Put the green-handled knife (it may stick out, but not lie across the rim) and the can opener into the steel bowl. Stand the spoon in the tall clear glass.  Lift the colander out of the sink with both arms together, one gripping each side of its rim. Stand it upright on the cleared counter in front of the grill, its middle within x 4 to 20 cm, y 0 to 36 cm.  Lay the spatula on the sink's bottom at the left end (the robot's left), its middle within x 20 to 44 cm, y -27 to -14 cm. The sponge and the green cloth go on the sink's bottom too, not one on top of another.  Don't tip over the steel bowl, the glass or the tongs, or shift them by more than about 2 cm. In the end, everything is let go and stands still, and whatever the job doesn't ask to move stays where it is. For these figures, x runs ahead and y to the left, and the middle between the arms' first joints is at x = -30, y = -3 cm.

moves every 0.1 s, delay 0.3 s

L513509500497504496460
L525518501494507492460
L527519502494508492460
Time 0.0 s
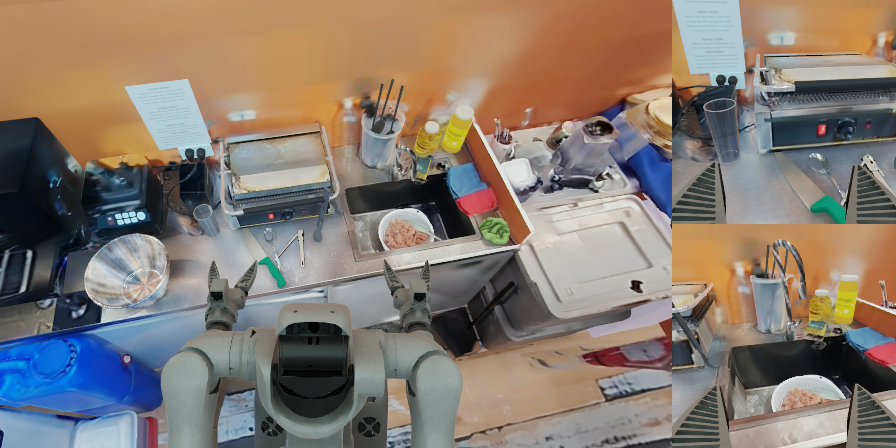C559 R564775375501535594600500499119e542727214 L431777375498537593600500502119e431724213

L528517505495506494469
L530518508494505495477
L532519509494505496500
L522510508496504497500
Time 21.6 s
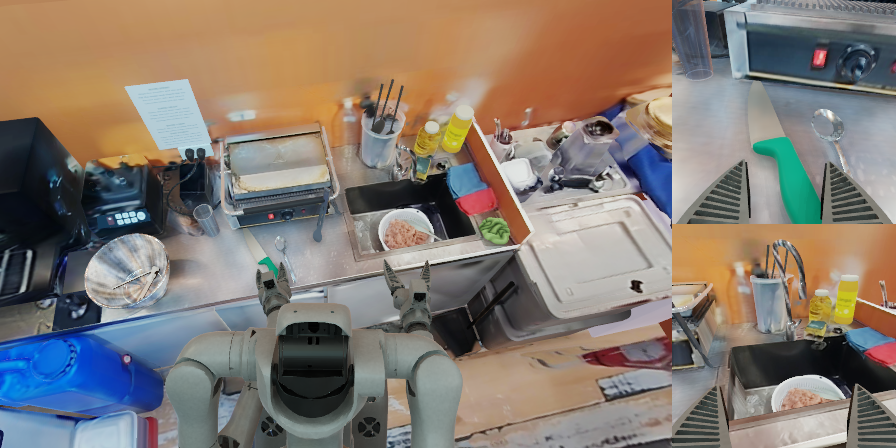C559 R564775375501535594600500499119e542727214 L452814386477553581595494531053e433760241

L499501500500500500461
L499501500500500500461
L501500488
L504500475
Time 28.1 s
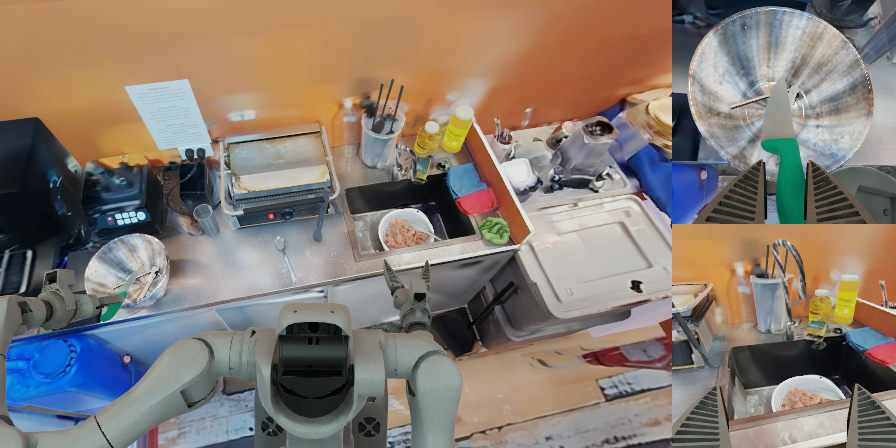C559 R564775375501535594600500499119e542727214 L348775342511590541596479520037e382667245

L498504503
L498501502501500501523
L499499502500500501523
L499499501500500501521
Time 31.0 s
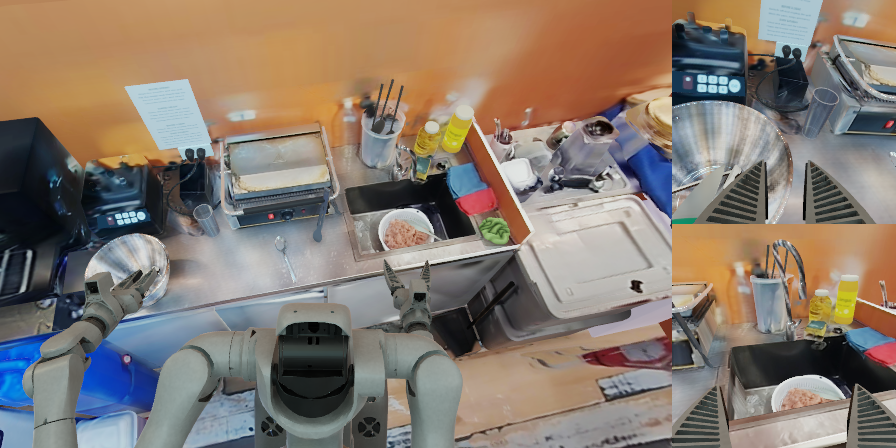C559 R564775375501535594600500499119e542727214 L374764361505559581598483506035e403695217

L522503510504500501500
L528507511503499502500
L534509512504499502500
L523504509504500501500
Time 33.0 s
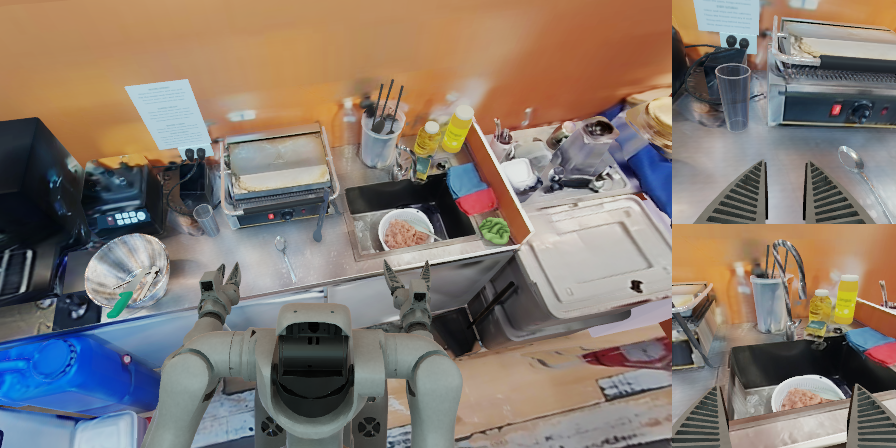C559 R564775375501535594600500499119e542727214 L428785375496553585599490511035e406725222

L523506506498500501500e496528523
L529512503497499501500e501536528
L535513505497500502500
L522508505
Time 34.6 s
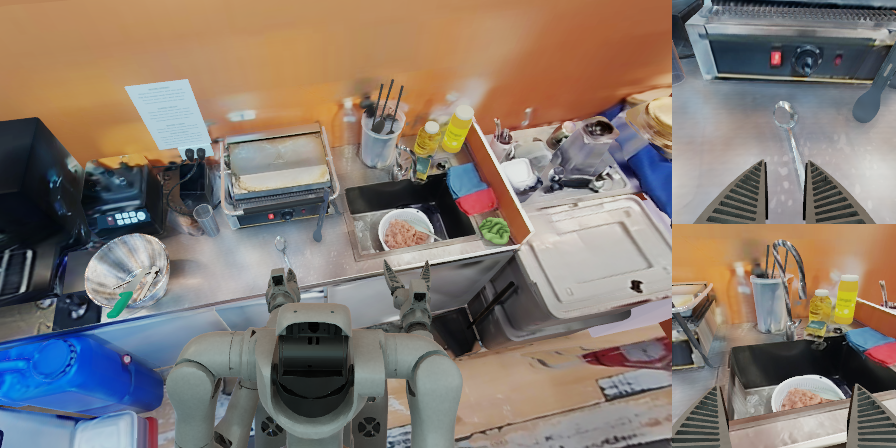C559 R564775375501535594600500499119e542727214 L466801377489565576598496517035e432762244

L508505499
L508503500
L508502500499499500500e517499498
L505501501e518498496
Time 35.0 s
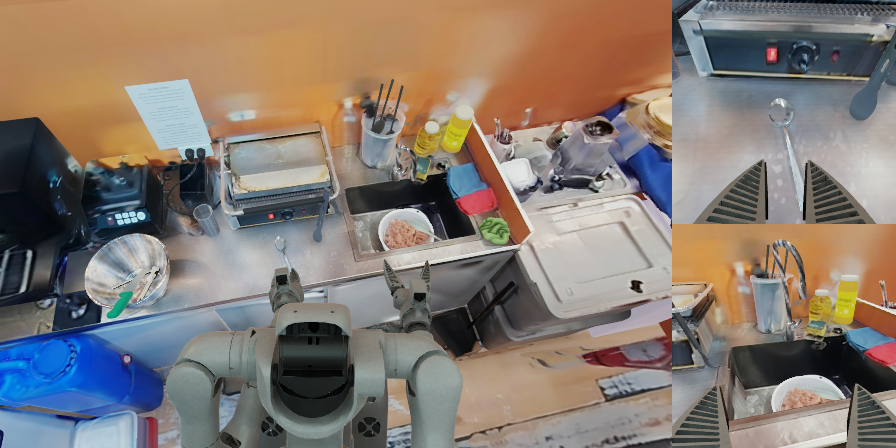C559 R564775375501535594600500499119e542727214 L468803377489565575598497518035e438763244

L506503499
L504503498
L504502498
L504502498
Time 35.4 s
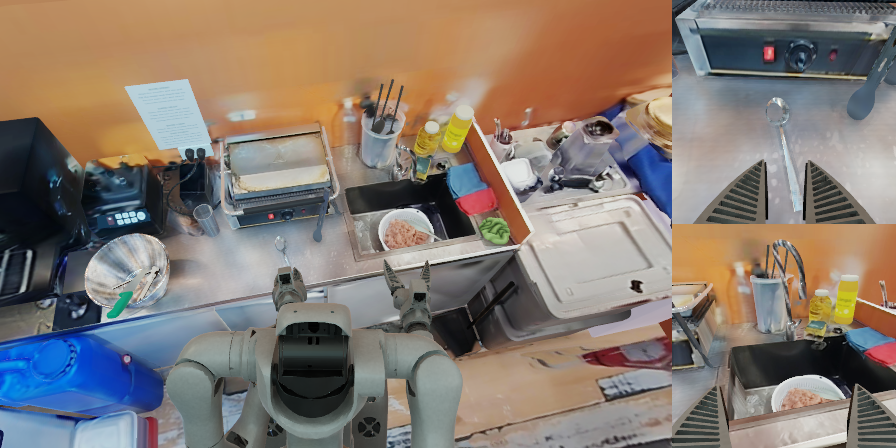C559 R564775375501535594600500499119e542727214 L469802378487565575598497519036e442763244

L503502498
L503501498
L503501499
L503501499
L503501499
L503501499
L503501499
L502501499
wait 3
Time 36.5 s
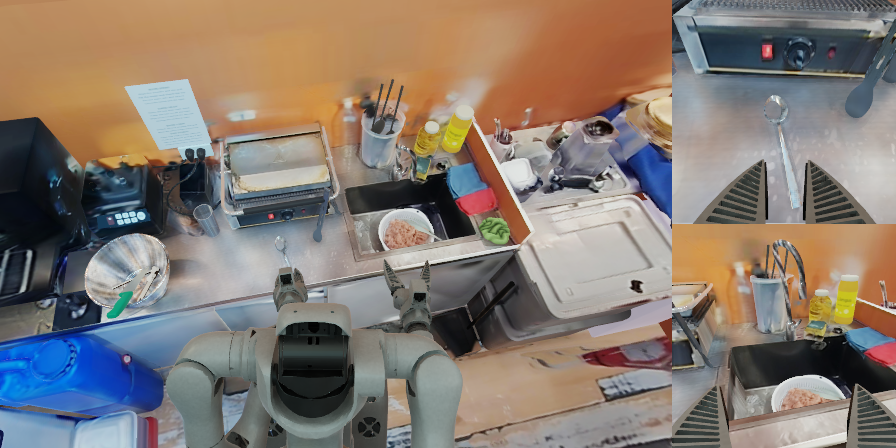C559 R564775375501535594600500499119e542727214 L470803378488566574598497519036e440762244

hold
L499510507503506501500
L498520513506511503500
L497525515505509504500
L499524516503506502500
L498515515501503501500
L498508511
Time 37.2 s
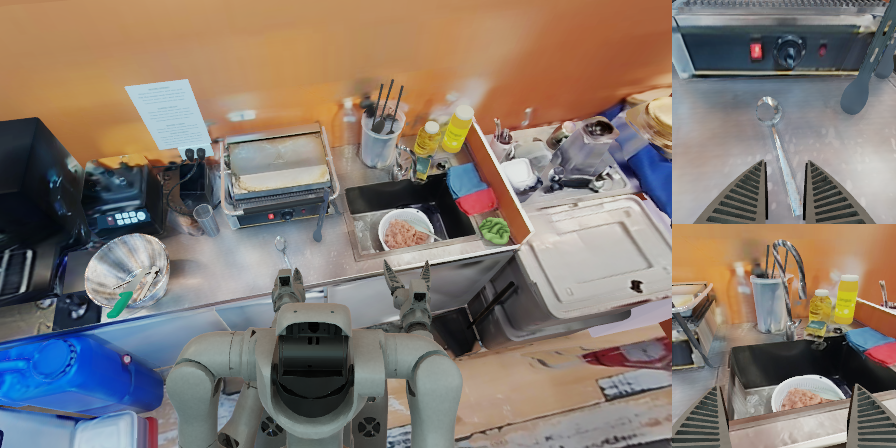C559 R564775375501535594600500499119e542727214 L470810381494562578600499508036e433762244

L499504507
L498503505
L498501504
L498500504
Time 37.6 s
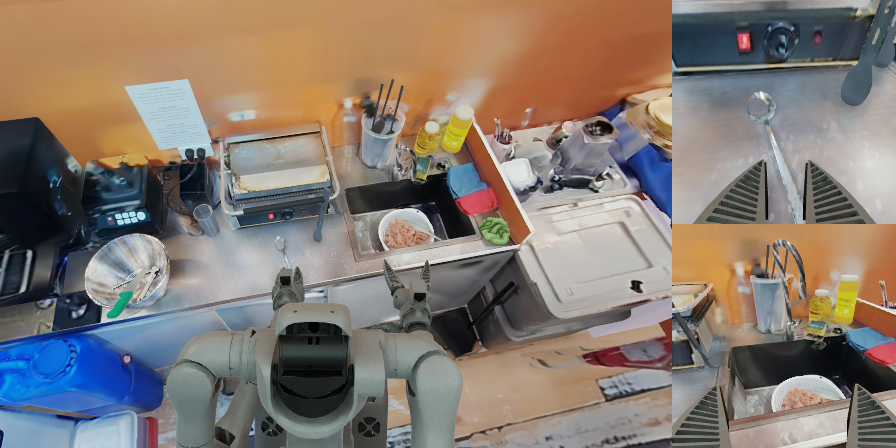C559 R564775375501535594600500499119e542727214 L470815385496561579600500505036e430763247

L498500503501499500464
L498500502501499500464
L498500501500500500483
L498500500500500500491
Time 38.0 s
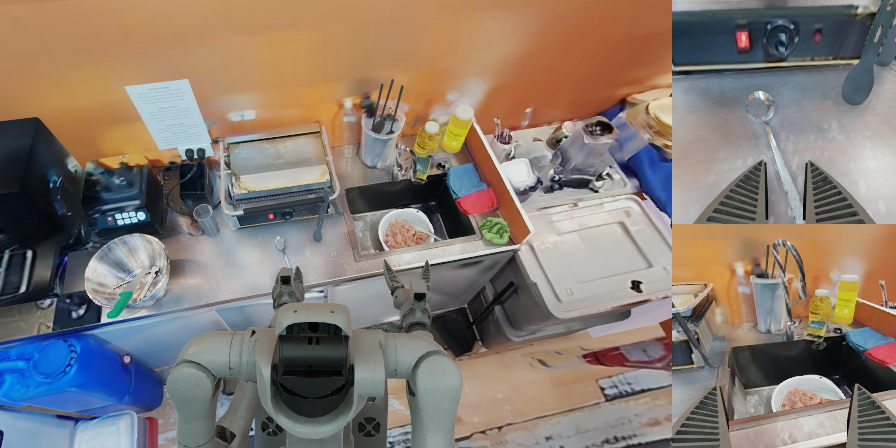C559 R564775375501535594600500499119e542727214 L470815386496561579600500506017e430764247

L498500500500500500491
L498500500500500500491
L493485496502504503491
L488469491505507506491
L484462487506509509491
L485462486506510509491
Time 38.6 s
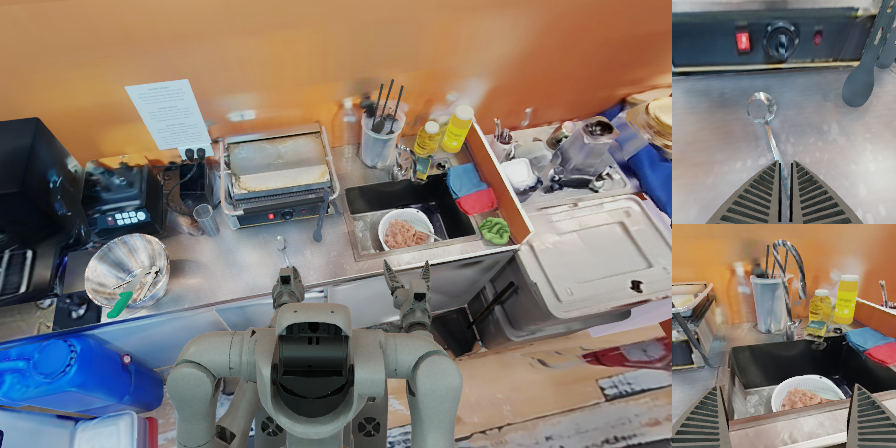C559 R564775375501535594600500499119e542727214 L470813386497560580600500504009e426762246

L491478491503506505491
L497494496
L498499500
L498499500
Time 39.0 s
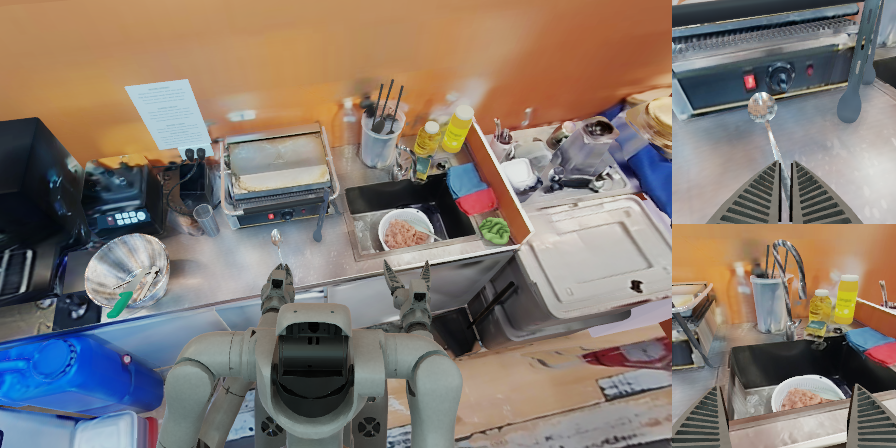C559 R564775375501535594600500499119e542727214 L465799382500553585599510493009e416757243

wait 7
L494494500502505507492
L488488499503510513492
L487485498504513515492
L487485497504513515492
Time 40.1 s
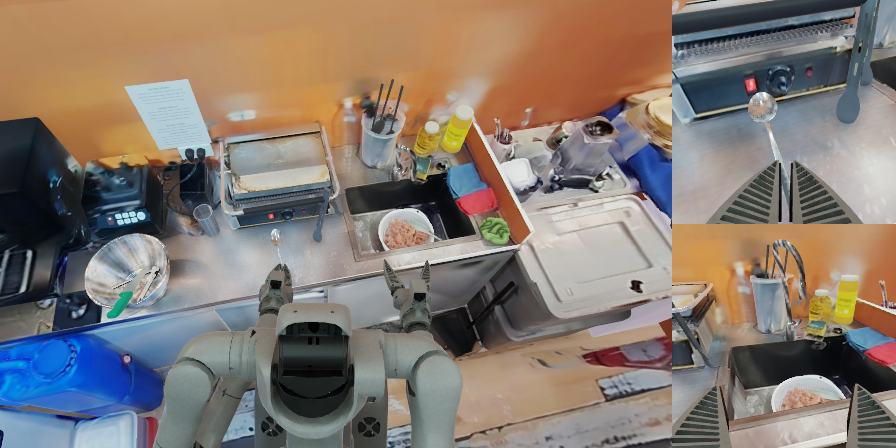C559 R564775375501535594600500499119e542727214 L464798381501553585599514491009e411754243

L488486496504513516492
L489485496504513516492
L490485496504513515492
L491486496504513515492
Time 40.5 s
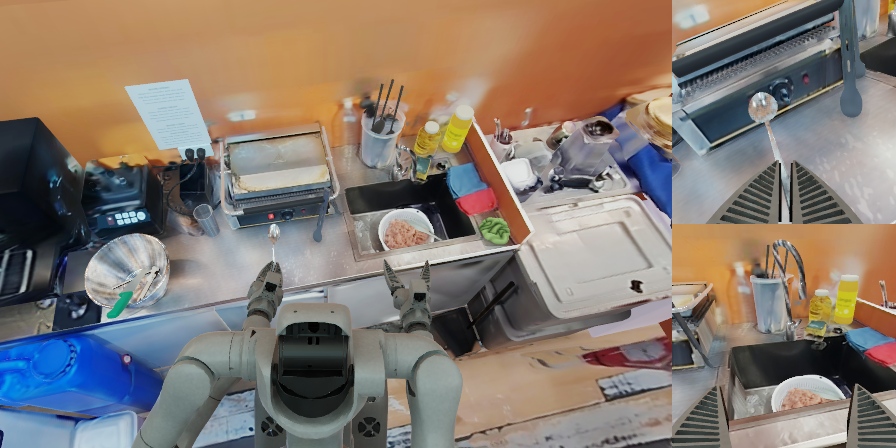C559 R564775375501535594600500499119e542727214 L457792381504548587590536476008e396745246

L491487495504513515492
L491487494503513515492
L492489493502513514492
L493490492502513514492
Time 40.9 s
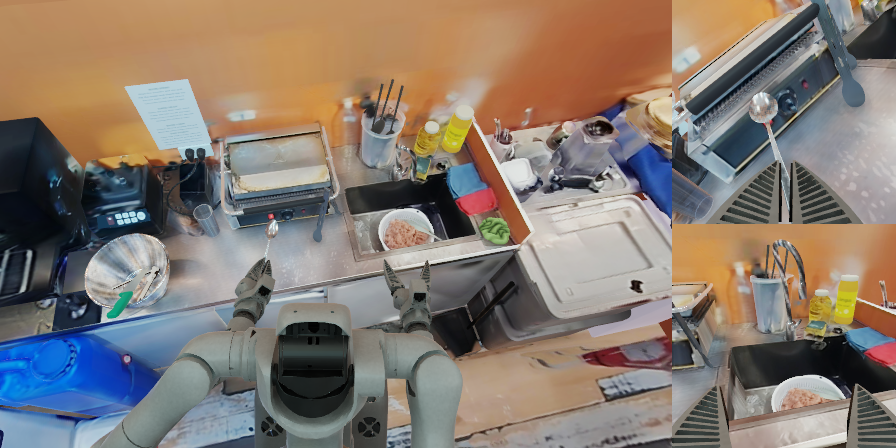C559 R564775375501535594600500499119e542727214 L451785381508544590575557465008e383730250

L492491492503513514492
L491493491502513515492
L490494490501513515492
L489494490502512515492
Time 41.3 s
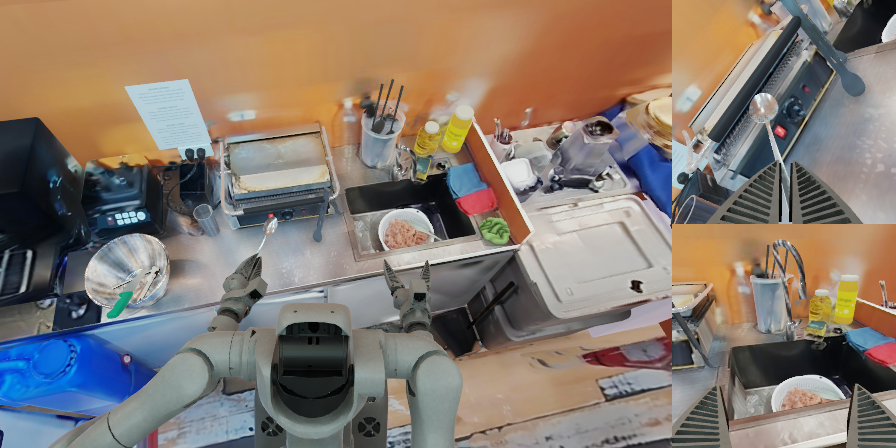C559 R564775375501535594600500499119e542727214 L446778381515540590554573459008e376712250

L487494491502512514492
L487493492502512514492
L486492493502511515492
L485492494502511515492
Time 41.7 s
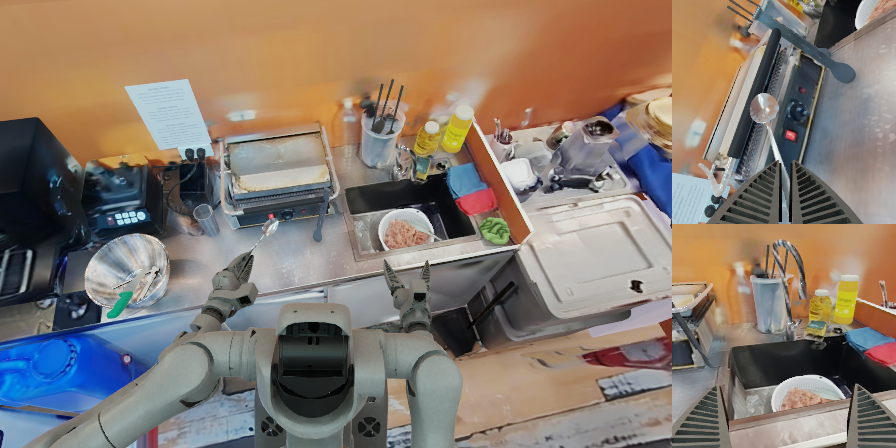C559 R564775375501535594600500499119e542727214 L441772379522539589528585455008e376695247

L485492496502511515492
L485492497502511515492
L485491499502511515492e511487486
L485491500502511516492e511492486
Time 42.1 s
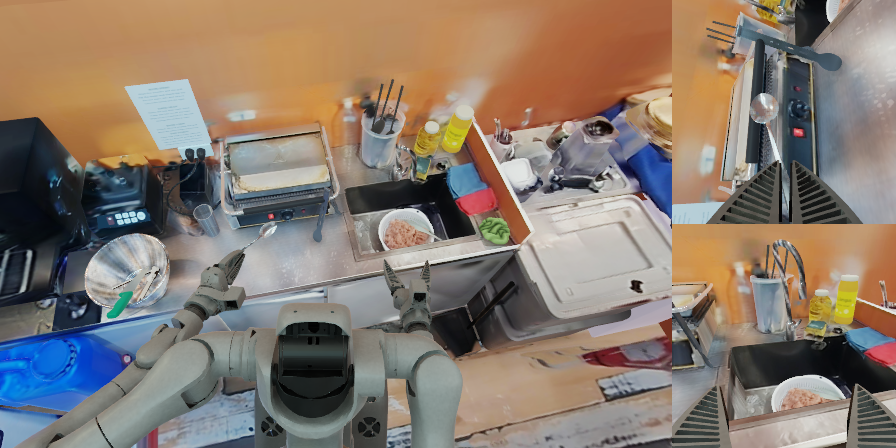C559 R564775375501535594600500499119e542727214 L436767379528541587501590457008e378683243

L484487502503511516492
L485487502503511516492
L491495499501507509492
L496502498499502502492e502502496
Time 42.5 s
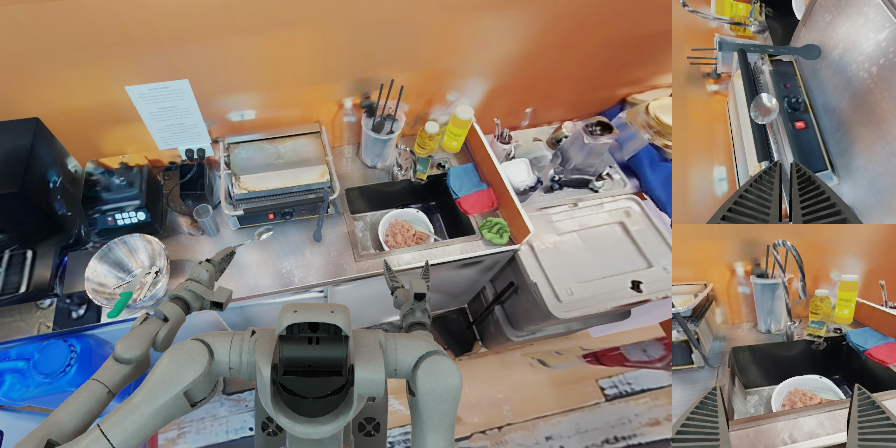C559 R564775375501535594600500499119e542727214 L430762379532544584474589463008e381677240

L499502499e501505496
hold
hold
hold
